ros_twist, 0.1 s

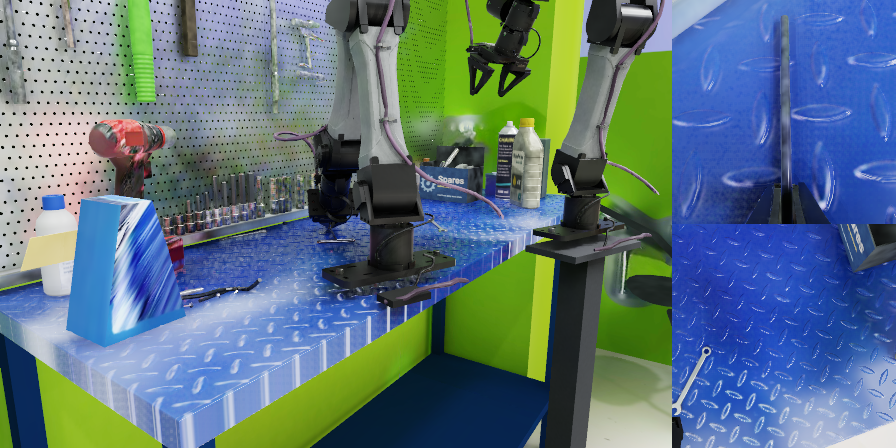R 279 -271 299, 46 2 -89, 1 -100 -2, 90. L 373 104 14, 66 -32 -68, -43 -90 0, 4. Camera -555 672 241, 83 -52 -21, -53 -85 -1

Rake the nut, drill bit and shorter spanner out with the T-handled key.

right_twist: {linear: {x: 0.000, y: 0.000, z: 0.000}, angular: {x: 0.00, y: 0.00, z: 0.00}}
right_gripper: {position: 0.090}
left_twist: {linear: {x: 0.000, y: 0.000, z: 0.000}, angular: {x: 0.00, y: 0.00, z: 0.00}}
left_gripper: {position: 0.000}
